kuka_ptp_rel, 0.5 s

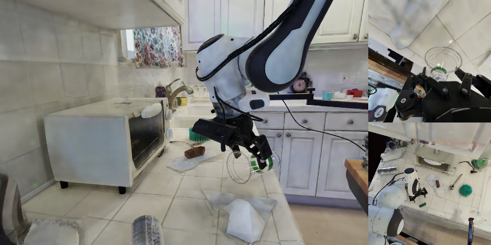R joints 16 18 -10 -134 -16 133 150, 434 -6 46, -27 -30 -92, 76 -65 -1, 88. Camera 420 588 301, 32 -92 -23, -95 -32 -3

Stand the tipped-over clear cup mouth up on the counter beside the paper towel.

PTP_REL {A1 2.62, A2 0.14, A3 -2.52, A4 -0.07, A5 0.99, A6 0.28, A7 -0.62}
